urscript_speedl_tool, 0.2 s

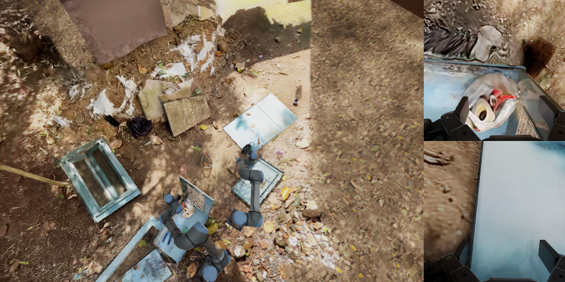R 418 2504 1049, -22 73 65, 75 -30 59, 87. L -347 2256 327, 15 99 2, 44 -9 89, 87. Camera 2518, 0 91 41, 100 0 0

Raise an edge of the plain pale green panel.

speedl(in_tool([-0.015, 0.057, 0.008, 0.01, 0.03, -0.05]), a=5) # right
rq_move(0) # right
speedl(in_tool([0.000, 0.000, 0.000, 0.00, 0.00, 0.00]), a=5) # left
rq_move(0) # left
